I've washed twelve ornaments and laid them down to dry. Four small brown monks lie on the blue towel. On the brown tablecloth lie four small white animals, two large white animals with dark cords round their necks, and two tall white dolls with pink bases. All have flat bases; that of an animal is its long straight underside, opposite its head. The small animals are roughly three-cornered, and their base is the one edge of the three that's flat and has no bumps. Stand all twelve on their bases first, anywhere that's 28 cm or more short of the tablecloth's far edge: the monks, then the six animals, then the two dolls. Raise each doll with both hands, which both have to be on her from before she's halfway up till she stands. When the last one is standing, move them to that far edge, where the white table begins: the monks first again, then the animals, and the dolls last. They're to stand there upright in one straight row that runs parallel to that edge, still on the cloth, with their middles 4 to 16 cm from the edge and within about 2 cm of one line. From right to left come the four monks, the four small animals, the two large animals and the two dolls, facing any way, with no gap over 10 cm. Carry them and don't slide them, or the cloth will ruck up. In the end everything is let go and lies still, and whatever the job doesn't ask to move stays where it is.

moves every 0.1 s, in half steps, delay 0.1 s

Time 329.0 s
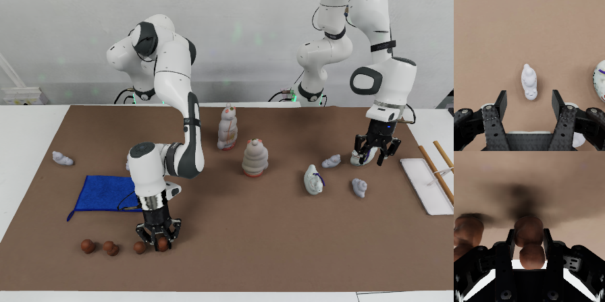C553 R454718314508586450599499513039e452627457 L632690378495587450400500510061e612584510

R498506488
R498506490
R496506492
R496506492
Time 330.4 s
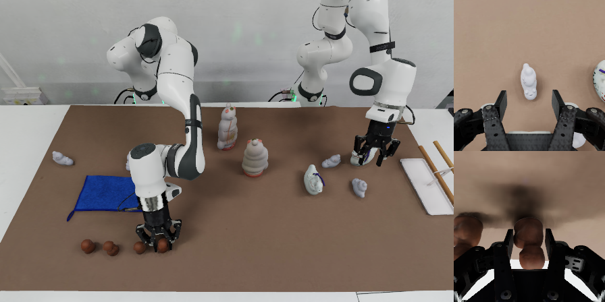C553 R455719313507587451599500513051e454630457 L632692378494587450400499510061e612584508

R498490490e512516502 L499594458
R500484492e512512504 L499596452
R500464500 L499594448
R500448508 L499590446
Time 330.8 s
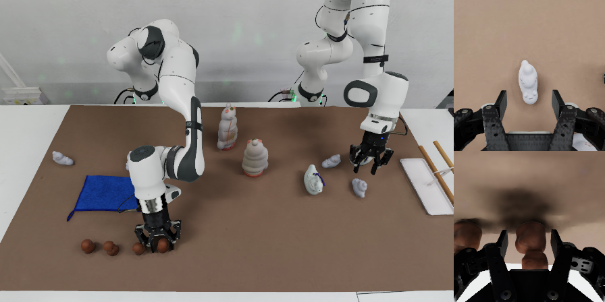C553 R454720313506587451599500512058e455632457 L631704376494587451400498510061e615585499

R498426520 L501576450
R491410532 L501564456
R489420538502500496500 L499546462
R471428558506496494500 L499534470
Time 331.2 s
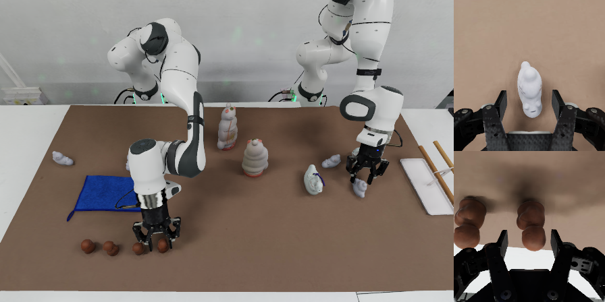C553 R454711312505586449599502514058e457630459 L631714372494587451401498510061e616588487

R453436573508490494500e477410552 L498526474
R437440583508486494500e467398555 L500524476
R451454575508488494500 L500522480
R451466579508486490500 L502520482
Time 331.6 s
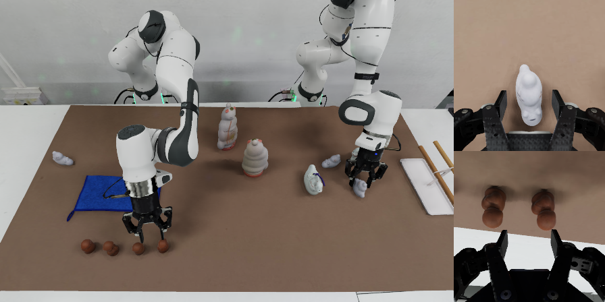C553 R448701316506586449598504517058e456623463 L631716370493587451401498510061e617590484

R447476583508482490500 L502516484
R435478587508478490500 L504514484
R451482577506482488500 L504514486
R453482579506482486500 L504514486
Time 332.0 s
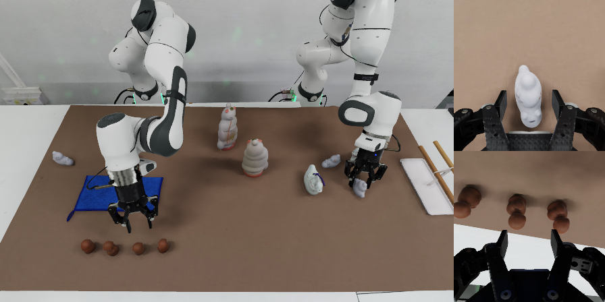C553 R438697322509587451597504524058e451614467 L631716369494587451401498510061e617590483

R453484583506480486500 L502514488
R444486589504478488500 L502512490
R461490577504480488500 L502506492
R463492581504480486500 L502500496500498498460
